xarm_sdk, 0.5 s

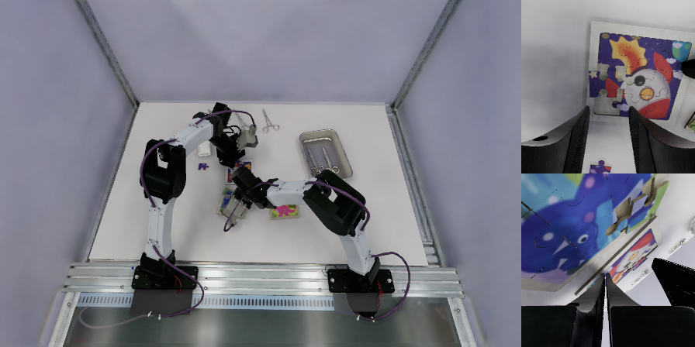R 342 72 14, 48 41 -77, 33 73 60, 0. L 427 121 36, 7 -46 -89, -99 -16 1, 38. Camera -176 0 942, 52 1 -86, 2 -100 0
right.set_servo_cartesian([342.3, 71.7, 14.0, 142.3, 12.3, 146.0])
right.set_gripper_position(0)
left.set_servo_cartesian([426.7, 120.8, 35.9, 179.4, -27.6, -80.3])
left.set_gripper_position(390)

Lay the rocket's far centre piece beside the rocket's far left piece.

right.set_servo_cartesian([339.5, 71.5, 11.2, 143.4, 11.7, 147.0])
left.set_servo_cartesian([435.4, 109.8, 41.7, 181.6, -30.1, -82.2])
left.set_gripper_position(379)
